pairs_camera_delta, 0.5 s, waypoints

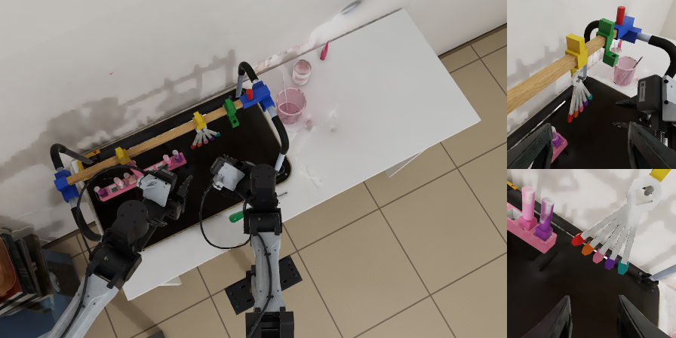R -79 -13 1115, -60 -54 58, 56 -81 -17, 37. L -177 14 974, 40 -73 56, 90 41 -12, 60. Camera 1249, 0 -26 -97

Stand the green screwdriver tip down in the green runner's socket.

R: position x=+14 y=+35 z=+22 rotation rx=-9.0 ry=+17.3 rz=-18.2 grip=-1 | L: position x=+4 y=-3 z=-2 rotation rx=+0.7 ry=+0.2 rz=+0.5 grip=+1
